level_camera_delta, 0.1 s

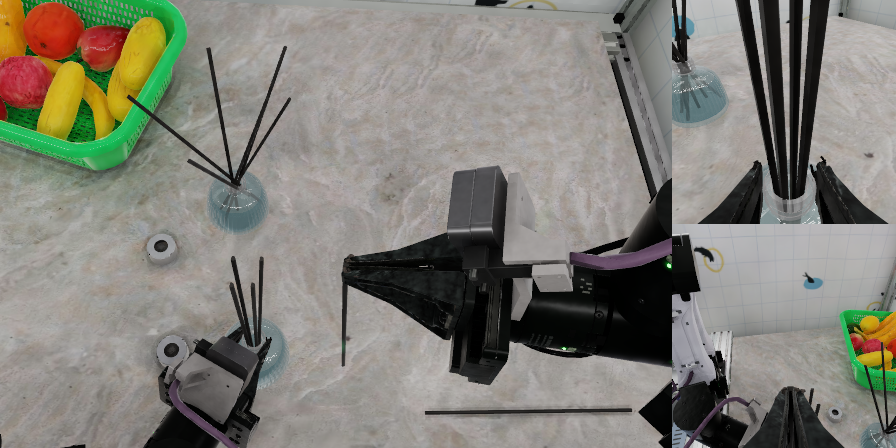R 49 354 146, -97 15 18, 19 -1 98, 3. L -33 634 175, 46 21 86, 88 1 -47, 28. Camera 708, 8 89 45, 100 -9 0

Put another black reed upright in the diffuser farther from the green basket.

R497482499510499524497 L500500500500500500490
